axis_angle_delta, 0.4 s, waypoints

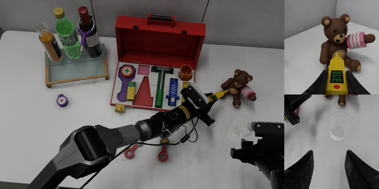R 232 -288 225, 58 4 -81, 7 -100 0, 37. L 411 -213 101, 61 -73 -32, -76 -65 2, 19. Camera 4 -22 954, 42 4 -91, 10 -99 0

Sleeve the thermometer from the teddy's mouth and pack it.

right position: 0.7 0.9 0.4; rotation: 0.47 0.77 -0.43 0.8; gripper: 3.8
left position: -2.5 8.5 5.6; rotation: 0.84 0.37 0.39 4.9; gripper: 0.0
